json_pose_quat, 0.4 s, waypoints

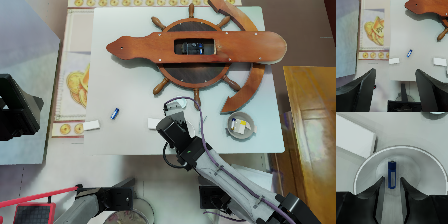R 234 -38 36, 49 15 -86, 29 -96 1, 25. L 251 270 434, 79 6 -61, 2 -100 -8, 63. Camera 148 -1 768, 23 -1 -97, -1 -100 1
{"right": {"position": [0.234, -0.038, 0.036], "rotation": [0.036, -0.953, -0.145, -0.265], "gripper": 0.025}, "left": {"position": [0.251, 0.270, 0.434], "rotation": [0.038, -0.897, 0.010, -0.441], "gripper": 0.063}}

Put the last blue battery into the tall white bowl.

{"right": {"position": [0.234, -0.045, 0.109], "rotation": [0.036, -0.951, -0.142, -0.271], "gripper": 0.024}, "left": {"position": [0.251, 0.271, 0.434], "gripper": 0.064}}
